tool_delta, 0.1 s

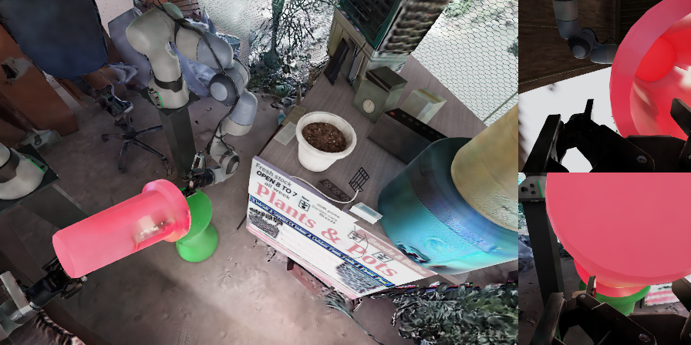R -519 927 212, 66 2 75, 75 0 -66, 88. L -248 920 515, -59 -47 -66, -31 88 -35, 88. Camera 1540, 8 83 55, 100 -10 0

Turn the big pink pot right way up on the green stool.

R510501506500502500501 L500500514500500500495
